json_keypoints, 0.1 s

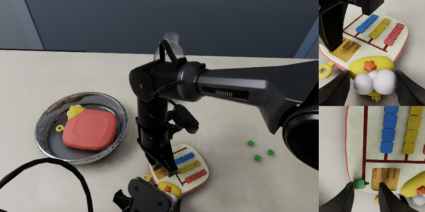R 259 4 37, -6 -2 -100, -87 -49 6, 29. L 176 -23 25, 74 -44 -51, -50 -87 2, 56. Camera 0 7 509, 68 -2 -73, 3 -100 4
{"right": {"points": [266.8, 5.6, 157.0, 280.2, 15.6, 35.7, 237.9, -8.2, 38.8]}, "left": {"points": [87.0, 29.2, 87.1, 156.6, -56.0, 26.0, 194.5, 9.3, 24.7]}}

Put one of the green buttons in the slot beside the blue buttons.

{"right": {"points": [272.0, 9.1, 155.0, 290.7, 23.2, 34.8, 247.6, -0.6, 35.4]}, "left": {"points": [87.3, 29.2, 87.1, 167.3, -38.0, 25.7, 184.4, -8.3, 25.1]}}
